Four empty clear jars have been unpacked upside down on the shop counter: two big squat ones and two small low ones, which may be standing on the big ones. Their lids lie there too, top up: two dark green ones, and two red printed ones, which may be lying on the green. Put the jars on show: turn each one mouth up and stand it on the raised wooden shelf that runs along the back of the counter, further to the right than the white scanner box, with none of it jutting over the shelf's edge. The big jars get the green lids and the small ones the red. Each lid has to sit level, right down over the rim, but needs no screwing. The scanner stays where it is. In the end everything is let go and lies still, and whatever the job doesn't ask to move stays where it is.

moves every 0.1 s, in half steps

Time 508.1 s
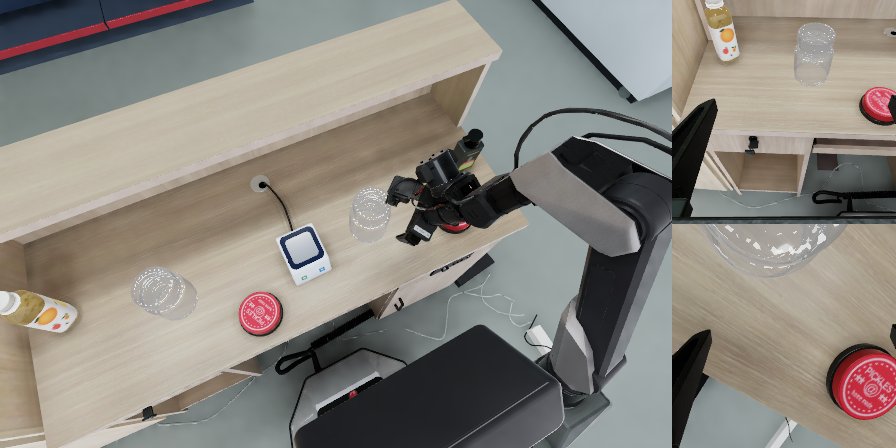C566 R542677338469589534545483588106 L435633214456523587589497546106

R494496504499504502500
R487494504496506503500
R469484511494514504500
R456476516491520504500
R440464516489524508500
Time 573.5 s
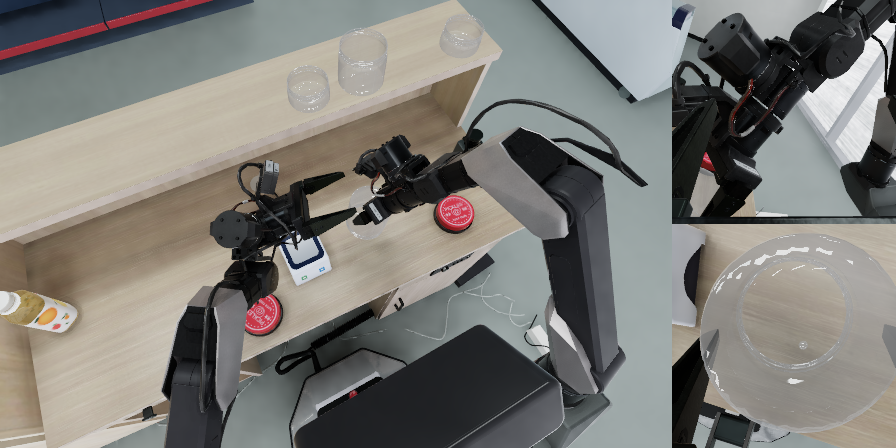C566 R522681343462590522573515566097 L507631327591471529513452413106

R506402505483506534490
R509398500482506536490
R511396497482506536490
R513392493482506536490
R514388489484504536490
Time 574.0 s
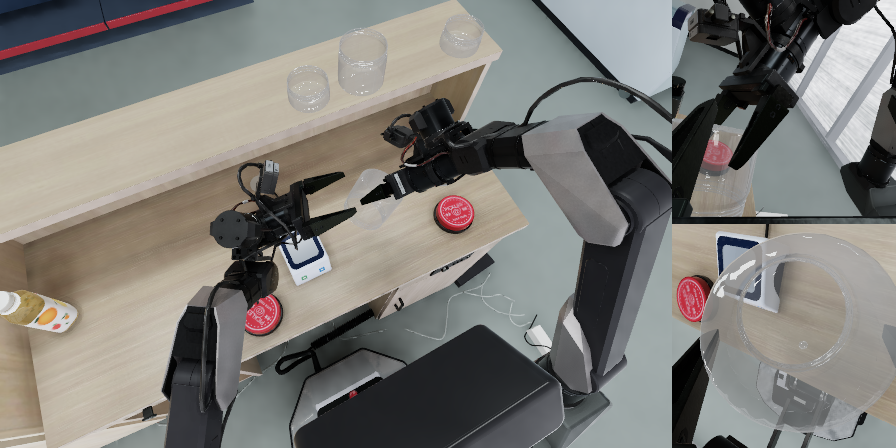C566 R523656340435575505564552556097 L507631327591471529513452413106

R519384485484504535490
R521382481484502535490
R520386479487502534490
R520396479489502530490
R515424483492500520490
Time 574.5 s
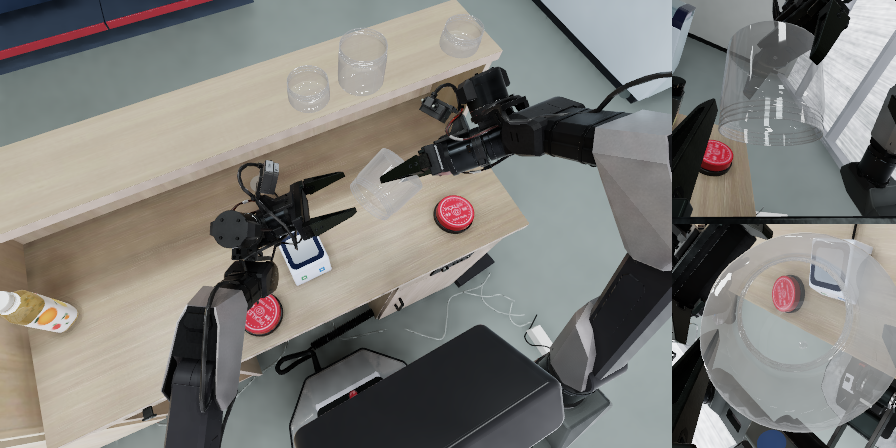C566 R527632334416555496547575546097 L507631327591471529513452413106

R513446489495500513490
R505472496499500506490
R503490499
R500496500
hold
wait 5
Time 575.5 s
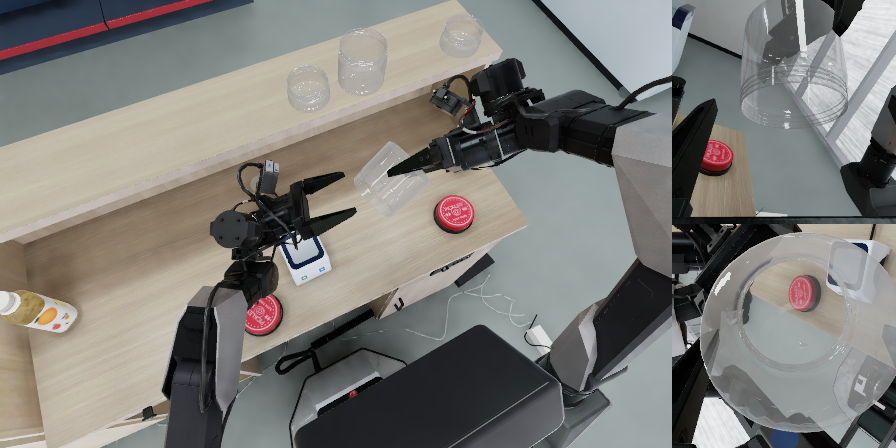C566 R528627333414551495544578545097 L507631327591471529513452413106

hold
L511504501
L521506502
L543514504
L563516503
L569516497
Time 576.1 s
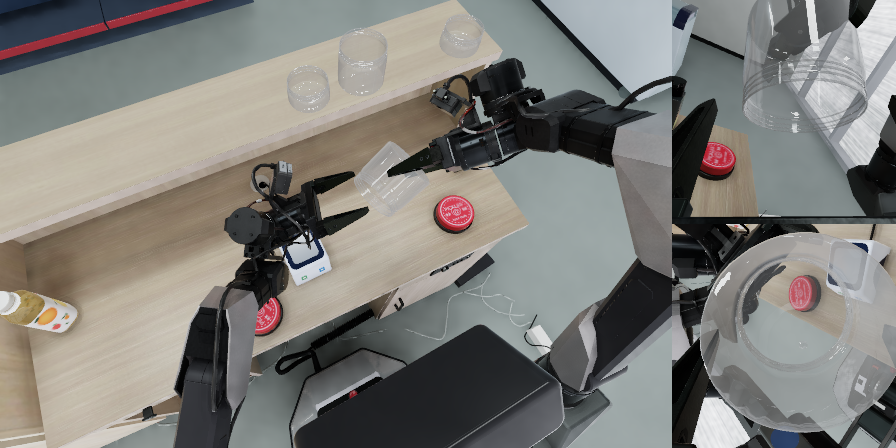C566 R528627333414551495544578545097 L514633329591472530513453413106

L563514496
L542508497
L529504497
L514500498
L507498499
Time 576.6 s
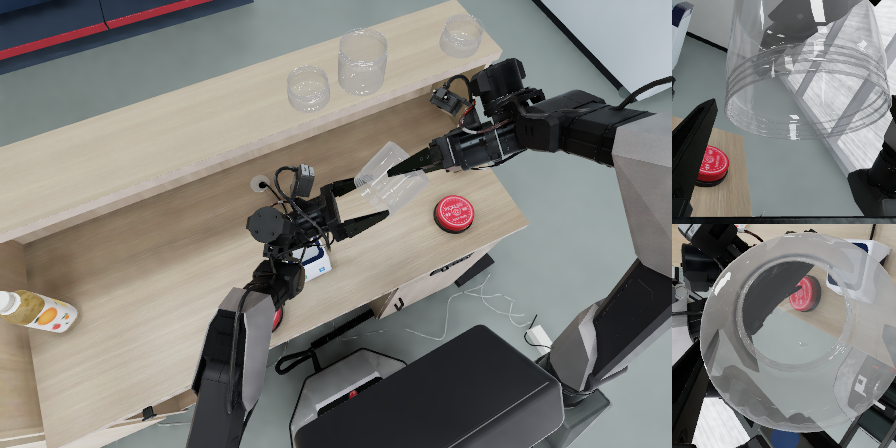C566 R528627333414551495544578545097 L520635328591472529513452413106

L505500498500500500460
L505500498500500500460
L505500498500500500460
L504498500500500500460
L504498500500500500460
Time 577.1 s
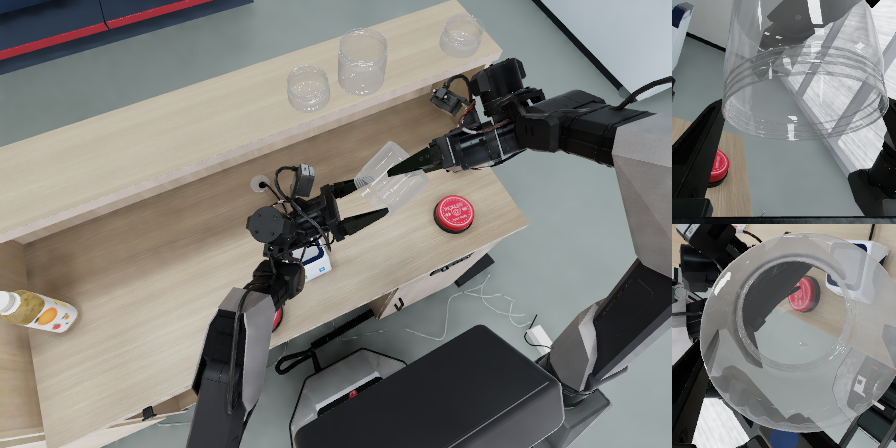C566 R528627333414551495544577546097 L521635328591471529513453413093

L505500498
L505500498
R500500500500500500514 L504500500
R500500500500500500510
R500500500500500500508
hold
